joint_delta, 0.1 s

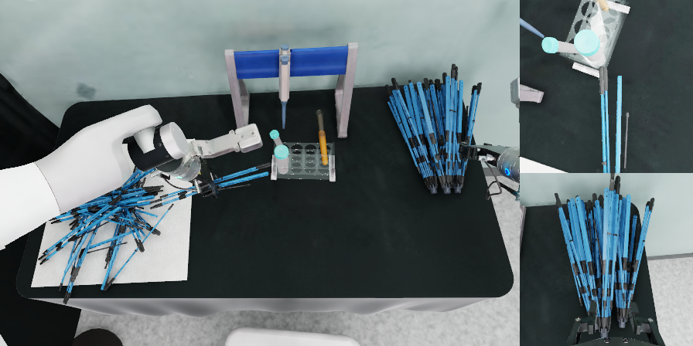R joints 40 69 -41 -98 101 46 -35, 531 -396 182, 64 -2 -77, -5 -100 -2, 40. L joints -110 43 127 -93 -66 45 -27, 471 172 141, 18 -16 -97, -93 -34 -12, 20. Camera 152 -11 876, 42 10 -90, 3 -100 -9

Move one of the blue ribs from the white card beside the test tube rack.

R500500500500500500500499 L527455496524509472491480
